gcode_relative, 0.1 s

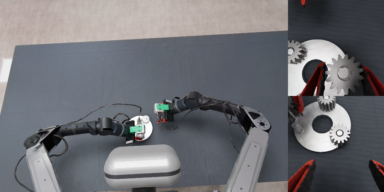R 432 -96 85, 2 65 -76, 100 -2 0, 62. L 343 10 71, -2 -63 -78, -100 2 1, 42. Camera 75 -12 1193, 39 -1 -92, -7 -100 -2

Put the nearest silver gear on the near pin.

T1 G91 G1 X0.0 Y0.0 Z0.0 A0.0 B0.0 C0.0 S62.1
T2 G91 G1 X0.8 Y-1.4 Z-4.6 A0.0 B0.0 C0.2 S26.3
